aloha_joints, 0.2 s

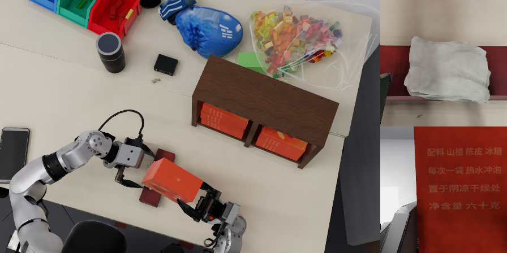R joints -10 -30 -6 -9 70 2 70, 233 -111 226, 16 76 64, 98 -17 -4, 49. L joints -60 49 -43 -3 -33 36 -63, 276 13 86, -4 -76 -64, -100 4 2, 81. Camera 42 -174 1392, 28 8 -96, 30 -95 0
[-1.052, 0.854, -0.749, -0.060, -0.574, 0.629, -1.093, 0.99, -0.171, -0.531, -0.109, -0.154, 1.215, 0.029, 1.221, 0.60]

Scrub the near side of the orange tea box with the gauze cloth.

[-1.077, 0.845, -0.767, -0.039, -0.550, 0.637, -1.095, 1.00, -0.195, -0.472, -0.109, -0.117, 1.259, 0.020, 1.220, 0.08]
